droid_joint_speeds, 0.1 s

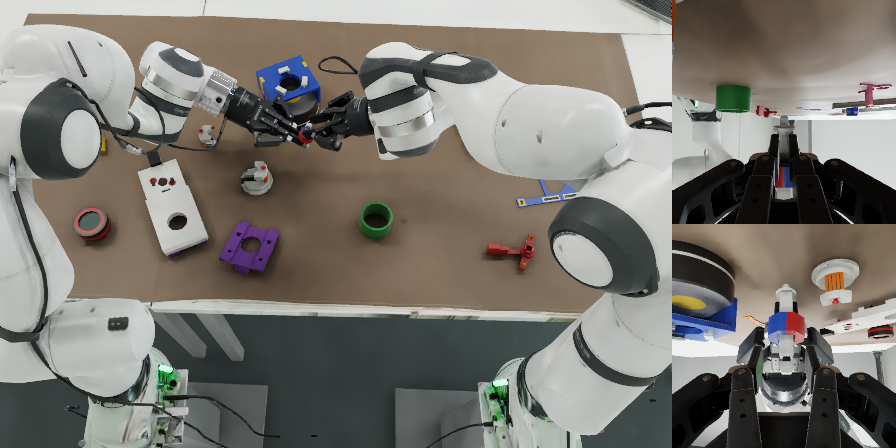R joints 47 8 -8 -125 96 152 63, 478 61 149, 22 78 -58, -96 27 0, 39. L joints 6 21 -22 -120 -65 110 -44, 484 89 101, -26 -88 -39, 96 -28 -1, 11. Camera -181 9 1031, 44 0 -90, 3 -100 2

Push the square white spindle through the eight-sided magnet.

[0.00, 0.00, 0.00, 0.00, 0.00, 0.00, 0.00, 0.55, -0.01, 0.00, 0.01, 0.01, 0.00, 0.00, 0.00, 1.00]
